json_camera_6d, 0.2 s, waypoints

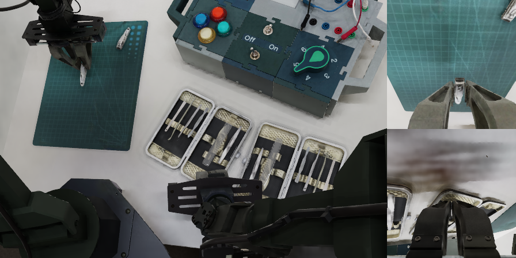R 28 88 708, -7 -17 98, -100 4 -6, 0. L -225 -132 782, 16 56 81, 98 0 -19, 10. Camera 712, -18 -29 -94
{"right": {"position": [0.028, 0.088, 0.708], "rotation": [0.028, 0.984, 0.176, -0.997, 0.040, -0.065], "gripper": 0.000}, "left": {"position": [-0.225, -0.132, 0.782], "rotation": [0.111, -0.827, 0.552, 0.981, 0.003, -0.194], "gripper": 0.010}}

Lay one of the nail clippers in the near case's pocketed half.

{"right": {"position": [0.036, 0.093, 0.713], "rotation": [0.038, 0.986, 0.164, -0.998, 0.046, -0.048], "gripper": 0.000}, "left": {"position": [-0.189, -0.095, 0.764], "rotation": [0.192, -0.820, 0.539, 0.974, 0.090, -0.210], "gripper": 0.004}}
